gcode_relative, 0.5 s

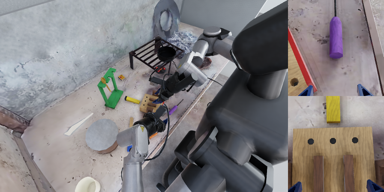R 344 13 111, 46 21 -86, 41 -91 -1, 64. L 241 73 80, -3 -81 -59, -100 4 0, 44. Camera 106 382 750, 38 -43 -82, -74 -67 0

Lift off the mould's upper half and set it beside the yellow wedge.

T1 G91 G1 X9.9 Y4.7 Z-22.9 A0.0 B0.0 C0.0 S64.5
T2 G91 G1 X0.0 Y0.0 Z0.0 A0.0 B0.0 C0.0 S44.4
